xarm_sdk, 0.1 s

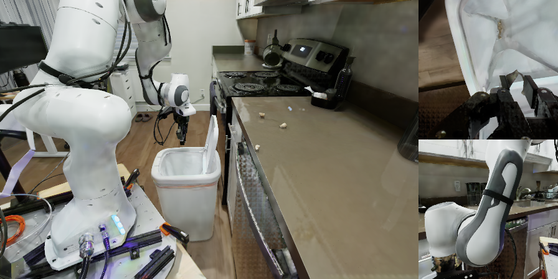R 446 315 -178, -3 -1 -100, 74 67 -3, 24. Camera -27 -492 350, 55 68 -49, 78 -63 0
arm.set_servo_cartesian([445.7, 315.4, -177.6, -178.2, -0.8, 131.9])
arm.set_gripper_position(236)

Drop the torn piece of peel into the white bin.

arm.set_servo_cartesian([463.3, 337.3, -209.7, -179.9, 0.3, 135.4])
arm.set_gripper_position(0)
